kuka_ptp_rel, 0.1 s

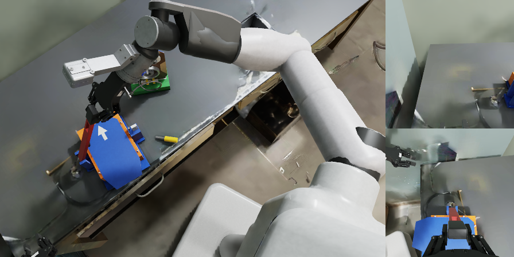R joints 60 47 -45 -93 37 55 48, 528 -93 290, 36 65 -67, 88 -48 0, 28. L joints -39 71 64 -109 -76 11 16, 527 249 150, 82 -29 -50, -34 -94 0, 29. Camera 193 22 965, 16 -28 -95, -87 -49 0

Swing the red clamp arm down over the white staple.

R: PTP_REL {A1 -0.80, A2 2.37, A3 -0.98, A4 -0.98, A5 -0.99, A6 -0.54, A7 1.30}
R: GRIP(22.3)
L: GRIP(29.6)
